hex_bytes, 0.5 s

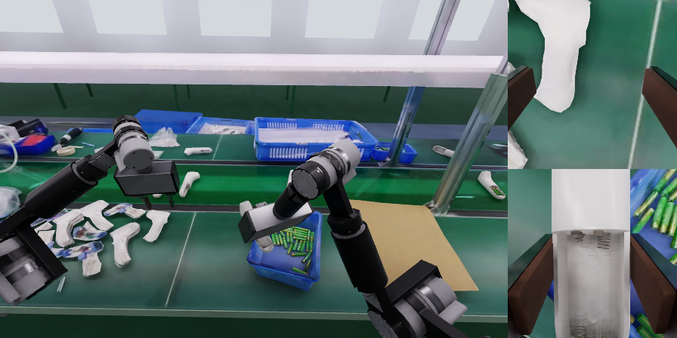R 24 467 441, -22 87 44, 90 1 43, 35. L -276 480 570, -3 96 29, 99 -1 13, 60. Base. Camera 601, 1 52 85, 100 -2 0

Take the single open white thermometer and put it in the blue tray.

741BE28F74EB736D7BC068EC63E8C978C8599E230180080180D
